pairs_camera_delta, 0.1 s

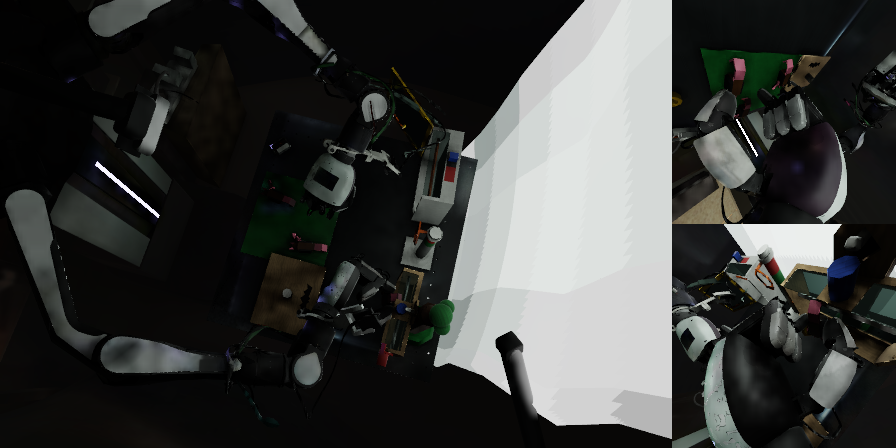R 103 146 1025, 81 21 55, -5 96 -29, 22, tips 19 96 72, 20 48 77, 16 74 8, 35 72 0, 52 73 -14. L -17 -69 1157, -39 7 92, -39 89 -23, 36, tips 33 -100 69, 30 -37 71, 21 -72 11, 36 -69 -3, 50 -67 -14. Camera 1162, 0 -26 -97

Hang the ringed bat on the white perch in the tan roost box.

R: position x=+14 y=-5 z=+6 rotation rx=+0.4 ry=-0.1 rz=-0.8 grip=-22 thumb thumb_x=+0 thumb_y=+0 thumb_z=+0 | L: position x=+0 y=+0 z=+0 rotation rx=-0.1 ry=-0.1 rz=-0.1 grip=+6 thumb thumb_x=+0 thumb_y=+1 thumb_z=+0 index index_x=+0 index_y=+0 index_z=+0
